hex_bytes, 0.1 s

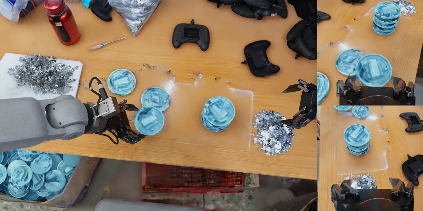R 339 1016 324, -45 88 14, 24 -3 97, 87. L -49 1094 300, 56 81 18, 31 -1 -95, 81. Camera 1142, 0 95 31, 100 0 0

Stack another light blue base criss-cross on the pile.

80080080080080080000088983980C80E8057DC270
